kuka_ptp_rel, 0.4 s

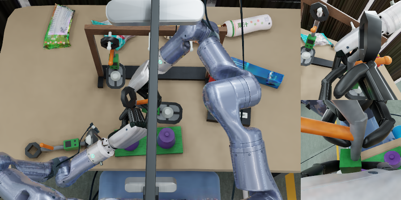R joints 115 -72 -21 -45 -156 71 123, 321 4 253, -71 -24 -66, 16 86 -48, 29, tips -11 93 130, -24 112 150, -27 73 96, -43 81 86, -57 79 69. L joints -29 -98 -11 -92 131 78 101, 317 38 299, 91 -33 -26, -16 -85 51, 12, tips 17 89 116, 43 99 139, 37 72 86, 53 78 76, 67 77 62. Camera -72 0 1278, 38 0 -93, 1 -100 0

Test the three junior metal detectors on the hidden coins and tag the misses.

R: PTP_REL {A1 0.00, A2 -0.04, A3 0.01, A4 0.06, A5 0.05, A6 0.06, A7 0.02}
R: GRIP(12.8)
L: PTP_REL {A1 0.26, A2 -0.11, A3 0.07, A4 -0.30, A5 -0.03, A6 -0.03, A7 0.62}
L: GRIP(38.9)
L: SET_thumb({thumb_x 3.1, thumb_y -3.2, thumb_z 7.1})
L: SET_index({index_x 1.4, index_y 11.2, index_z 4.9})
